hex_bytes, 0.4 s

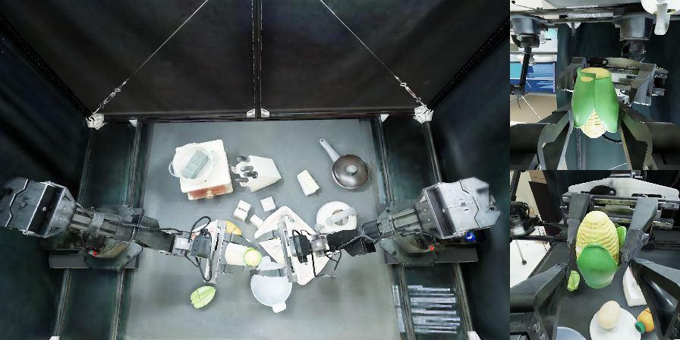R -19 866 72, -98 2 -18, -18 0 98, 60. L -16 839 71, 99 2 -17, 17 1 99, 39. Camera 1062, -1 94 34, 100 1 0

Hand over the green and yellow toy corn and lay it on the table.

8078037AB8048047FD0088067EF76681282A80AA6E
